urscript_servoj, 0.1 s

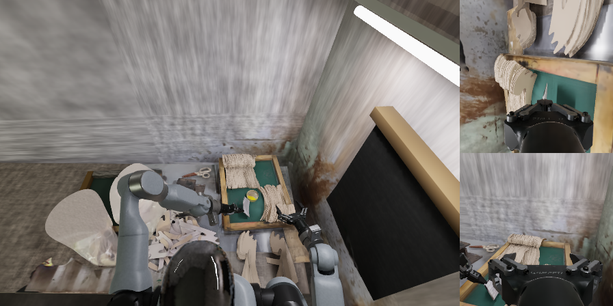R joints -104 58 70 133 42 -33 -22, 425 -346 272, 93 25 -27, 26 -97 0, 102. L joints 136 84 -58 -99 -13 -2 -18, 459 -150 106, 19 -74 -64, -4 65 -76, 2. Camera -69 -49 1231, 65 -3 -76, -2 -100 2
servoj([-1.8178, 1.0114, 1.2198, 2.3148, 0.7278, -0.5696, -0.3838]) # right
rq_move(0) # right
servoj([2.3823, 1.4600, -1.0051, -1.7262, -0.2282, -0.0291, -0.3226]) # left
rq_move(250) # left

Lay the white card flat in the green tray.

servoj([2.3855, 1.4576, -1.0028, -1.7290, -0.2272, -0.0286, -0.3274]) # left
rq_move(255) # left
